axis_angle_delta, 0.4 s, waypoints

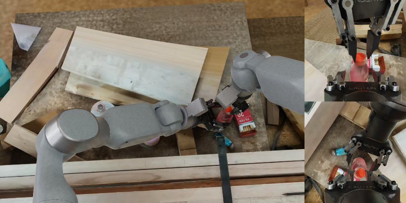R 498 -249 128, 0 0 -100, 82 57 0, 27. L 501 -251 68, 20 -74 -64, -96 -26 0, 64. Camera 111 25 1297, 35 -2 -94, -6 -100 0

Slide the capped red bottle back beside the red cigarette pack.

right position: 0.0 0.0 0.0; rotation: -0.05 0.14 0.99 0.1; gripper: 0.0
left position: -0.8 3.0 2.8; gripper: 7.5
